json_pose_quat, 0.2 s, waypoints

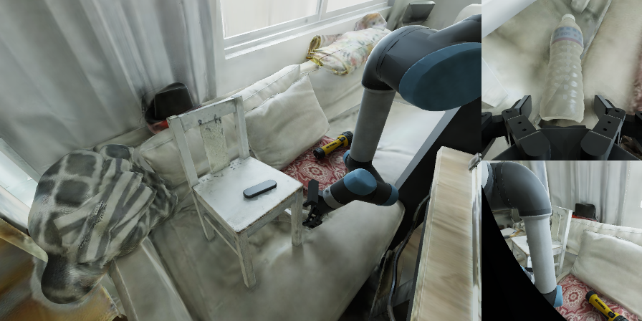R 337 400 87, 44 11 -89, 38 -92 7, 77. Camera 228 880 825, 48 -54 -69, -79 -61 -6
{"arm": {"position": [0.337, 0.400, 0.087], "rotation": [0.013, -0.953, -0.194, -0.232], "gripper": 0.077}}

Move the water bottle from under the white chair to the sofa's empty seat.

{"arm": {"position": [0.344, 0.405, 0.067], "rotation": [0.009, -0.951, -0.186, -0.246]}}
